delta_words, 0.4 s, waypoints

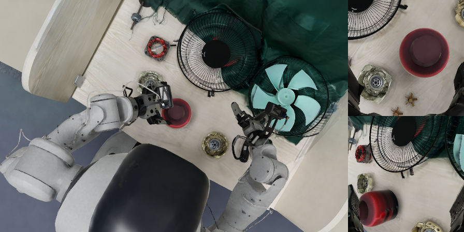R 239 1213 83, -16 56 82, 78 58 -24, 120. L -22 1214 97, 72 67 17, 19 4 -98, 120. Camera 1387, 0 100 4, 100 0 0

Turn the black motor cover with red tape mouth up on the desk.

R left 16 down 8 near 3 tipleft 8 L right 28 down 14 near 26 tipnear 2 cw 9 tipleft 5
